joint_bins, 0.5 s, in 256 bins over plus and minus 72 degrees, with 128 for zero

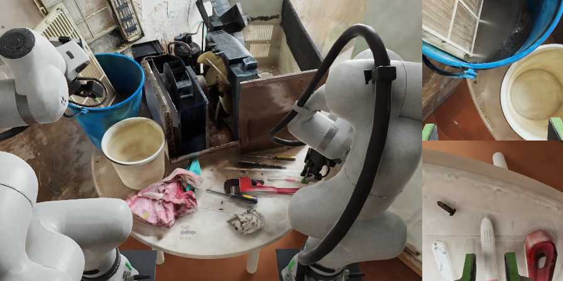R joints -20 1 12 -163 31 157 60, 327 -335 28, -5 21 -98, -99 8 6, 28. L joints 4 -63 5 -161 2 127 11, 353 356 393, 49 2 -87, -3 -100 -4, 91. Camera -373 -1 1083, 64 0 -77, -1 -100 0

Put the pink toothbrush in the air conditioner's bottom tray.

123 131 123 132 139 118 108 80 128 128 128 128 128 128 128 255
